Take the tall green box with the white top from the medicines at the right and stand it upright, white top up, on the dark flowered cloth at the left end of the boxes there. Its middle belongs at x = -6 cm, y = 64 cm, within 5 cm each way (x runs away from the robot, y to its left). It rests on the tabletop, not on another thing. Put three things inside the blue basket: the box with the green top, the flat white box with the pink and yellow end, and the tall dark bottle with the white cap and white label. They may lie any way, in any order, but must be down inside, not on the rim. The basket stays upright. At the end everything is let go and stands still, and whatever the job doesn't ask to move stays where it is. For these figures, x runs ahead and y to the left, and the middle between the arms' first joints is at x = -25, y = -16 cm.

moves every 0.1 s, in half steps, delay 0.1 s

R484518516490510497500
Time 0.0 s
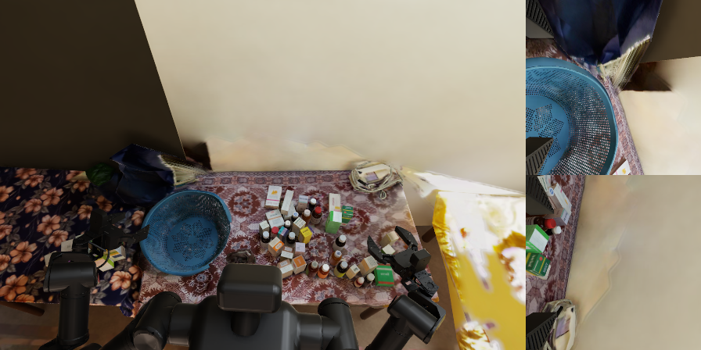C556 R609758364469525592595498533108e578784252 L388766377535559573590501456108e373760258

R466538535480520496500
R461526528486512497500
R461526528486512497500
R462538536480520496500
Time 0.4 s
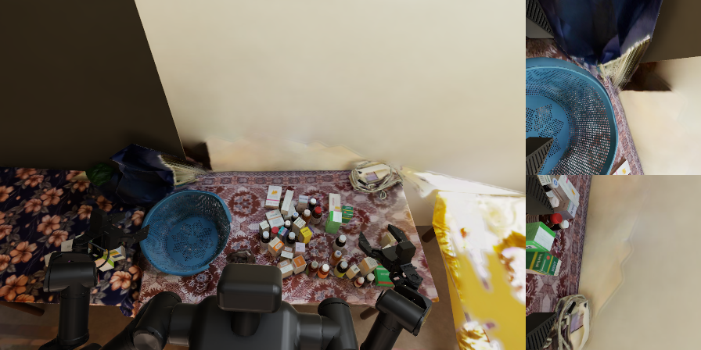C556 R605763369481535592598499521108e578785253 L388766377535559573590501456108e373760258

R457522530486510499500e517500526
R459520530486510499500e520500544
R466536535478520498500
R459518532488510499500
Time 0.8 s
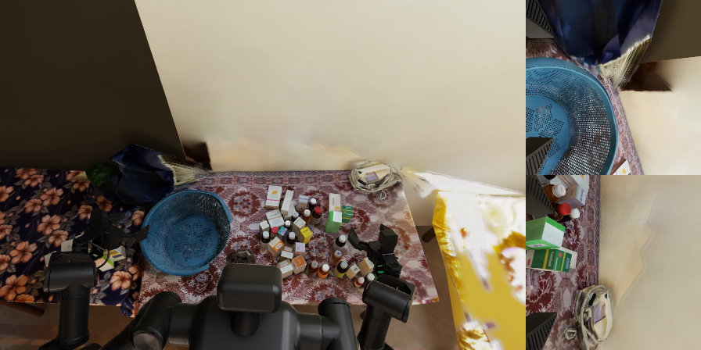C556 R600771375494547588600499507108e580785260 L388766377535559573590501456108e373760258

R458516534494508499470
R478516520490510501470
R465528525479514504474e588456541
R492514515482516500487e591452536
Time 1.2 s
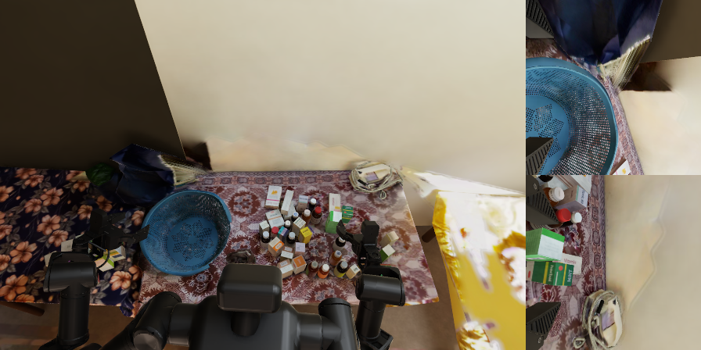C556 R592776381499552586600499502085e581785267 L388766377535559573590501456108e373760258

R478522522476520504500e570460566
R473526525476524504500e561462569
R465530529473524505500e558458562
R474528519477518504500e556460542
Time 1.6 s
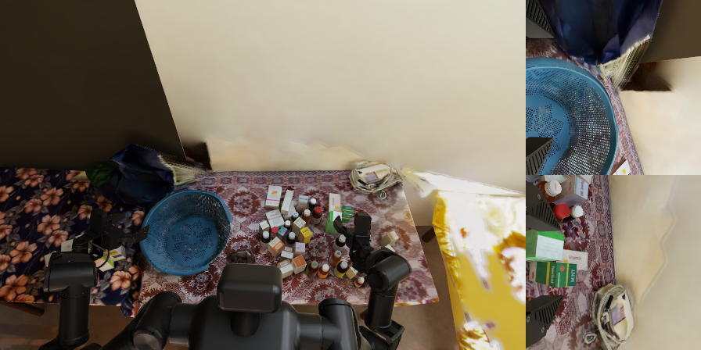C556 R590778385507558581600499492078e591780273 L388766377535559573590501456108e373760258

R476532514477516504500e549462531
R480530514484510502500
R480520514492506501500
R485512512494504501500e523480510
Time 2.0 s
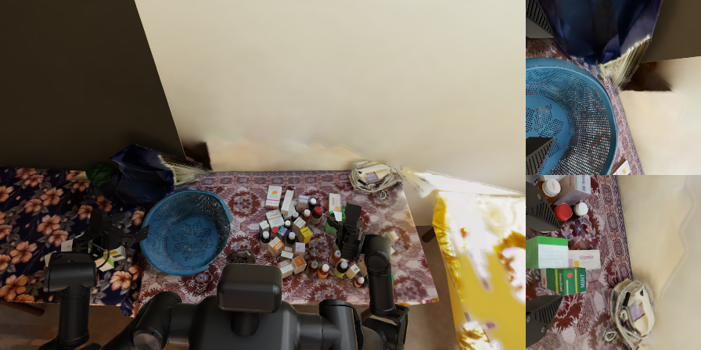C556 R586783388514568572598500482078e598775279 L388766377535559573590501456108e373760258

R485508510496504502500e527476507
R493510507494504499500
R491510505
R493506507496502502500
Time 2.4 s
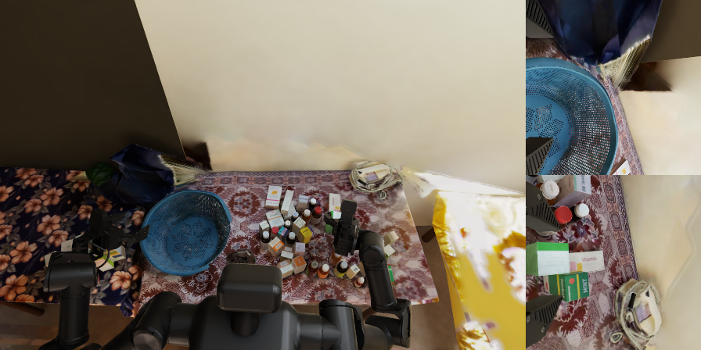C556 R584785390515571569598500479078e601771282 L388766377535559573590501456108e373760258

R493506507496504502500
R491506507e519480506
R494504503e520482498
hold
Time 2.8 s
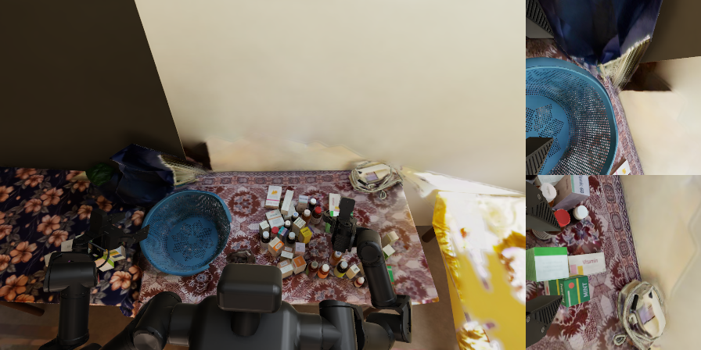C556 R583786391516572568597501477078e602770284 L388766377535559573590501456108e373760258

R498504498
hold
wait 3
R501530506
R503560512
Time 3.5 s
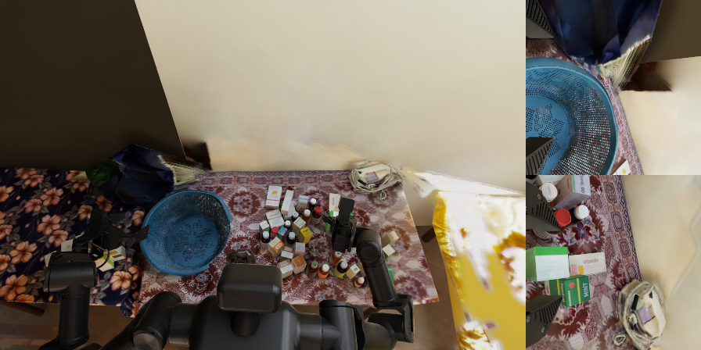C556 R583787392516571568597500477078e603770283 L388766377535559573590501456108e373760258

R499560506
R500556504496498502500
R501558510
R503556508
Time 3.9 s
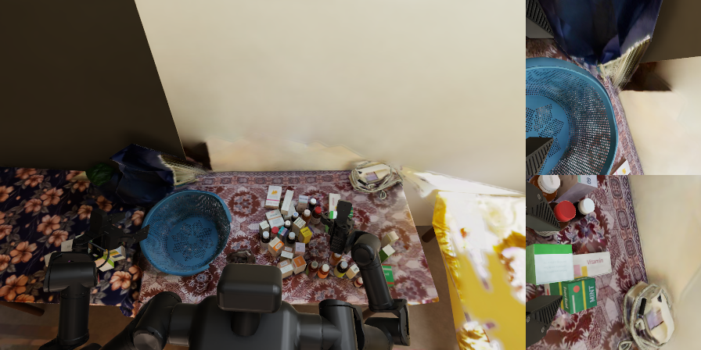C556 R584799395515572568598500478078e600773280 L388766377535559573590501456108e373760258

R499544506
R500522502498500500460
R500510498498500500460
R500502500500500500460
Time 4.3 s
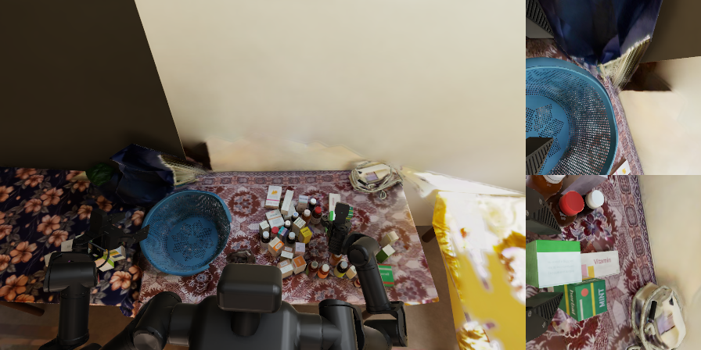C556 R584804395515572567598500478061e599774279 L388766377535559573590501456108e373760258

R500502500500500500460
R500502500500500500460
R500502500500500500460
R500502500500500500460
